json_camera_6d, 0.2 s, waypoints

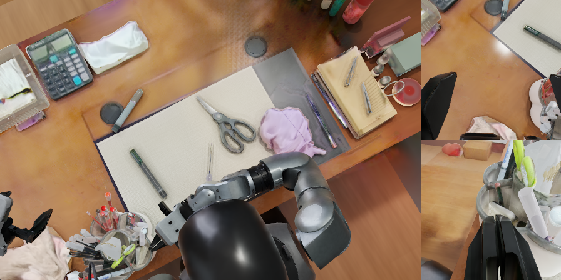R -122 232 822, -70 68 20, -66 -73 16, 0. L -339 121 702, 25 -45 86, 93 37 -8, 81. Camera 944, 0 -19 -98
{"right": {"position": [-0.122, 0.232, 0.822], "rotation": [-0.261, 0.018, -0.965, -0.661, -0.732, 0.164], "gripper": 0.000}, "left": {"position": [-0.339, 0.121, 0.702], "rotation": [0.283, -0.812, -0.511, 0.926, 0.371, -0.076], "gripper": 0.081}}

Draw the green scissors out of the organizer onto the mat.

{"right": {"position": [-0.120, 0.223, 0.837], "rotation": [-0.298, 0.044, -0.954, -0.654, -0.737, 0.171], "gripper": 0.000}, "left": {"position": [-0.339, 0.121, 0.702], "rotation": [0.283, -0.812, -0.511, 0.926, 0.370, -0.075], "gripper": 0.082}}
